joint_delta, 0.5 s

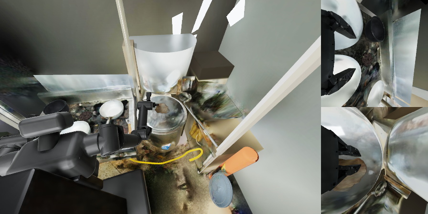R joints -25 -23 -14 -83 -17 65 -21, 561 -585 72, 52 -53 -67, -50 -83 26, 33. L joints 2 23 18 -137 7 77 -34, 476 332 176, 78 -22 -59, -27 -96 0, 108. Camera -305 -401 1025, 64 -17 -75, -25 -97 0

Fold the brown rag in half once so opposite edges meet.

R491499498498499509497467
